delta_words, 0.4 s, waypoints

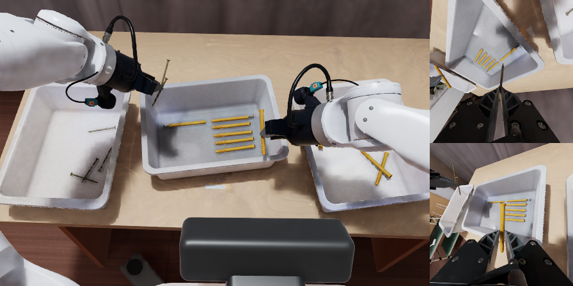R 102 683 431, -57 75 35, 82 49 29, 7. L -116 649 531, 56 77 31, -71 26 65, 4. Camera 835, 0 86 51, 100 0 0

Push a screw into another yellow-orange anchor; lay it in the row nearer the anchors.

R left 92 down 11 away 17 tipaway 8 ccw 2 tipleft 11 close 7 L right 87 up 27 away 27 tipnear 8 ccw 15 tipright 20 close 4
